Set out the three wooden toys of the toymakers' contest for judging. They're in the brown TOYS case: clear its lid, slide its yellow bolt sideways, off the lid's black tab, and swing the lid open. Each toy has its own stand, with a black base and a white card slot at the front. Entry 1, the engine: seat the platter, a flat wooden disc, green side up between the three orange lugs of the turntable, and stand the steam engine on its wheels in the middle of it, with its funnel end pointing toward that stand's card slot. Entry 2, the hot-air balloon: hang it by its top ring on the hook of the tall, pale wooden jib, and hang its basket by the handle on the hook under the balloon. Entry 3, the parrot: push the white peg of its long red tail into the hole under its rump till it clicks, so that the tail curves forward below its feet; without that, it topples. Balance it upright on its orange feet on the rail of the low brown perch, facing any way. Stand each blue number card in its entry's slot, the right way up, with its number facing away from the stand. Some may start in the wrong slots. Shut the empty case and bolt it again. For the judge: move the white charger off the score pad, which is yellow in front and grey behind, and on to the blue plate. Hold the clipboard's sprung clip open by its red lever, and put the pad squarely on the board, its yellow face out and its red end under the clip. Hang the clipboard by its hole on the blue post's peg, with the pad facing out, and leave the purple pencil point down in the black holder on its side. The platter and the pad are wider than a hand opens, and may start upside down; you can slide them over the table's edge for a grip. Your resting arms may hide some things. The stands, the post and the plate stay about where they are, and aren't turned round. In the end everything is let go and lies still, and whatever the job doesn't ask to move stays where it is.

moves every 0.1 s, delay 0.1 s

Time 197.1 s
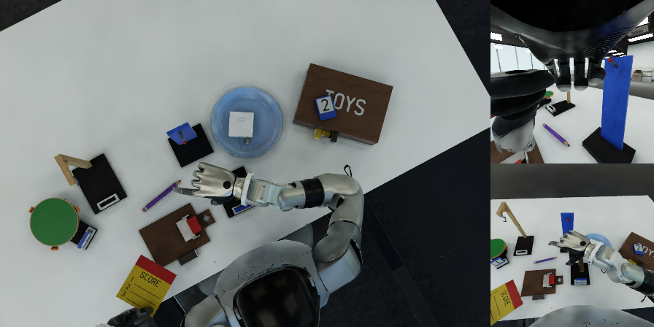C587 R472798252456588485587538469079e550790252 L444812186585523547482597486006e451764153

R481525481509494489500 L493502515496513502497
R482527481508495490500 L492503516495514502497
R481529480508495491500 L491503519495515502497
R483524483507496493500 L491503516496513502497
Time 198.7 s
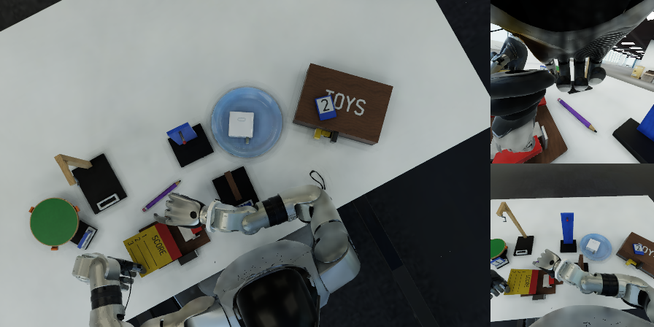C587 R459818239476597495596523482079e533794247 L440820207595530493469594485006e434768181

R499499497 L500506503
R499499498 L500506504501501503497
L500504504
L498501504
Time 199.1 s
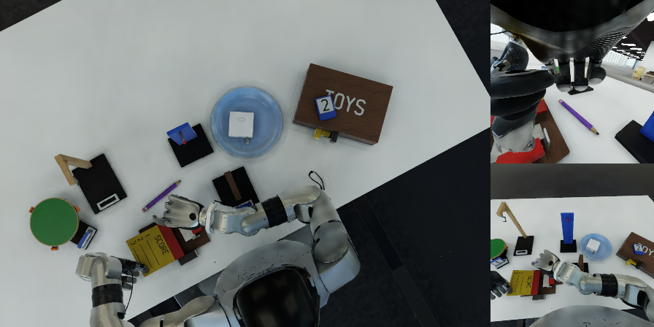C587 R459817238475597495596524482079e533795247 L441822207595530494470594485006e434768181

L497500504
L497499505
L497499505
L497499505
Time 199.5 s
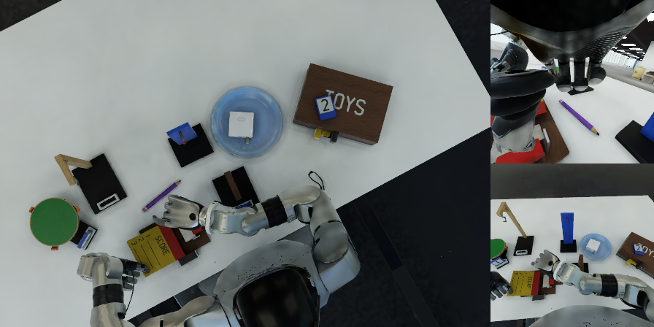C587 R459817238475597495595524482079e533795247 L441822207595530493469594484006e434769181

L497499504
L498499503
L499500501
hold
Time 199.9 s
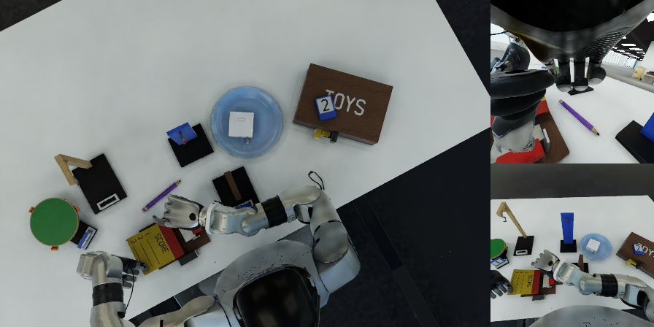C587 R459817238475597495595524482079e533795247 L441822208595531493468594486006e434768182

hold
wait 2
R500502500
R501504500501499500500
R501508500 L500500500501499500497
